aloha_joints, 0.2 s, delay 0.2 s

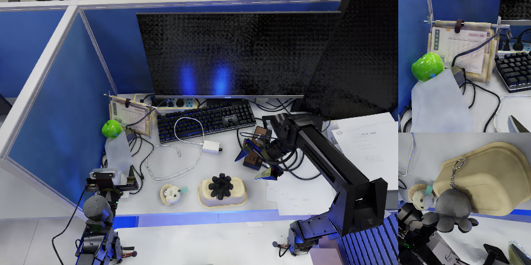R joints 10 82 65 -71 -41 36, 223 -154 149, -11 65 -75, -49 -69 -53, 87. L joints -8 2 0 -3 -7 1, 249 290 137, 99 -3 -13, -3 -100 -1, 87. Camera -127 13 889, 56 -1 -83, -5 -100 -2
[-0.131, 0.042, 0.000, -0.045, -0.114, 0.017, 1.00, 0.177, 1.426, 1.136, -1.242, -0.714, 0.624, 1.00]

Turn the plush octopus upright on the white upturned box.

[-0.131, 0.042, 0.000, -0.045, -0.114, 0.017, 1.00, 0.180, 1.571, 1.163, -1.344, -0.866, 0.563, 1.00]
